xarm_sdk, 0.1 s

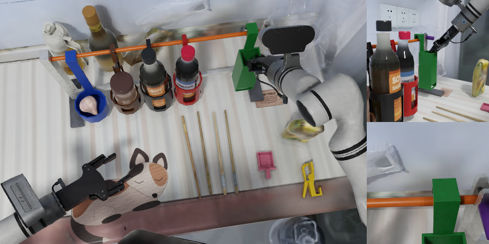R 574 -96 170, 63 24 -74, 35 -94 0, 3. L 234 180 156, 72 -65 -26, -66 -75 5, 54. Camera 137 6 892, 31 7 -95, 21 -98 0
right.set_servo_cartesian([573.9, -95.5, 170.3, -179.6, -42.2, 19.9])
right.set_gripper_position(47)
left.set_servo_cartesian([234.0, 180.3, 156.5, 169.8, -74.6, -31.6])
left.set_gripper_position(733)

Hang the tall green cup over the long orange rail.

right.set_servo_cartesian([573.7, -95.3, 163.7, -179.7, -42.2, 20.1])
right.set_gripper_position(0)
left.set_servo_cartesian([234.0, 180.4, 156.3, 170.0, -74.7, -31.8])
left.set_gripper_position(737)
